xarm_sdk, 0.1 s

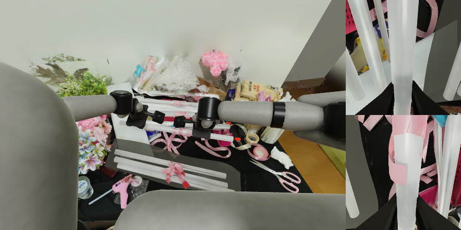R 475 -40 136, 26 -1 -97, 96 -15 26, 21. L 512 216 146, 21 0 -98, -97 14 -21, 20. Base. Camera 63 59 671, 70 3 -71, 3 -100 -1
right.set_servo_cartesian([475.2, -39.7, 136.0, 165.2, -1.5, 81.7])
right.set_gripper_position(201)
left.set_servo_cartesian([512.4, 215.9, 145.9, -168.1, 1.8, -98.0])
left.set_gripper_position(188)
base.move(0.0, 0.0, 0.0)

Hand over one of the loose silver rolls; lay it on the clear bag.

right.set_servo_cartesian([475.1, -39.7, 135.9, 165.2, -1.5, 81.7])
right.set_gripper_position(475)
left.set_servo_cartesian([512.1, 216.0, 145.7, -168.1, 1.8, -98.0])
left.set_gripper_position(0)
